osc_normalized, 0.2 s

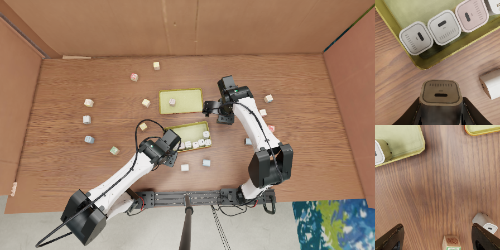R 352 -171 123, 9 3 -100, 99 -14 9, 60. L 180 82 88, 7 -11 -99, -38 -92 7, 29. Camera 65 1 932, 29 -1 -96, -4 -100 0

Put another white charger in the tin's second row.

[0.089, -0.090, 0.001, 0.006, 0.008, -0.093, -0.22, 0.051, 0.004, 0.006, 0.009, -0.001, -0.095, 0.61]
